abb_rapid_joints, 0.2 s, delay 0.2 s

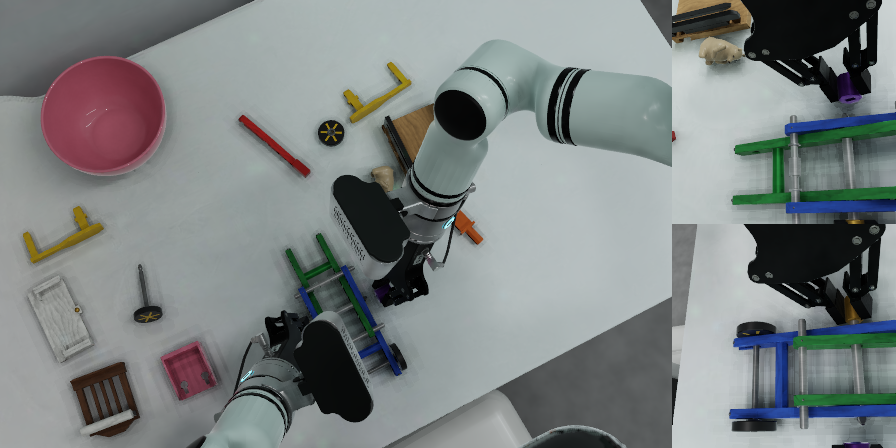R joints 55 98 -149 -50 102 61 -63, 271 -85 28, -23 34 -91, 97 0 -25, 16. L joints -20 -110 147 94 165 52 -158, 273 23 28, 33 -36 -87, -93 1 -36, 11. Camera 171 35 949, 21 -11 -97, -47 -88 0
T_ROB_R: MoveAbsJ [55.3,98.5,-148.6,-49.9,101.8,60.6,-63.4], vmax, fine, tool0;
T_ROB_R: g_MoveTo 16.1;
T_ROB_L: MoveAbsJ [-20.4,-109.5,146.5,94.1,165.3,52.5,-157.8], vmax, fine, tool0;
T_ROB_L: g_MoveTo 11.4;

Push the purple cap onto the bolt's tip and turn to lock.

T_ROB_R: MoveAbsJ [60.0,104.7,-145.5,-32.3,107.0,68.8,-72.1], vmax, fine, tool0;
T_ROB_R: g_MoveTo 0.0;
T_ROB_L: MoveAbsJ [-15.1,-111.0,149.0,95.4,174.4,51.1,-159.3], vmax, fine, tool0;
T_ROB_L: g_MoveTo 0.0;
